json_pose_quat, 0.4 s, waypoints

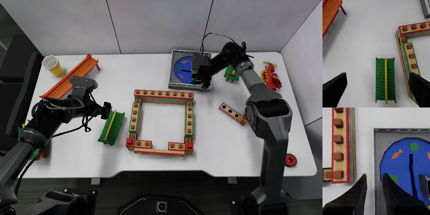R 486 -127 95, 7 49 -87, 99 -11 2, 23. L 313 240 196, 47 -10 -88, -22 -97 0, 98. Camera 2 -5 852, 42 2 -91, 1 -100 -2
{"right": {"position": [0.486, -0.127, 0.095], "rotation": [0.165, -0.717, -0.648, -0.198], "gripper": 0.023}, "left": {"position": [0.313, 0.240, 0.196], "rotation": [0.026, 0.963, -0.109, 0.245], "gripper": 0.098}}

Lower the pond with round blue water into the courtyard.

{"right": {"position": [0.486, -0.126, 0.094], "rotation": [0.168, -0.715, -0.649, -0.197]}, "left": {"position": [0.321, 0.247, 0.205], "rotation": [0.023, 0.959, -0.084, 0.270]}}
